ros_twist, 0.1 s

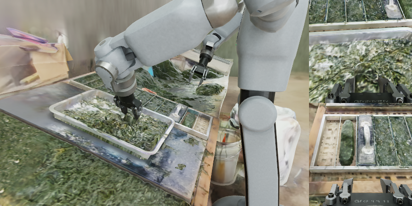R 301 -173 190, 23 63 -74, 95 0 30, 49. L 432 352 166, 17 -65 -75, -96 7 -28, 42. Camera 103 1061 437, 31 -91 -27, -95 -33 0

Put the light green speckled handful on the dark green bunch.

right_twist: {linear: {x: 0.000, y: 0.000, z: 0.000}, angular: {x: 0.00, y: 0.00, z: 0.00}}
right_gripper: {position: 0.050}
left_twist: {linear: {x: -0.133, y: -0.119, z: 0.138}, angular: {x: 0.01, y: 0.04, z: 0.10}}
left_gripper: {position: 0.000}
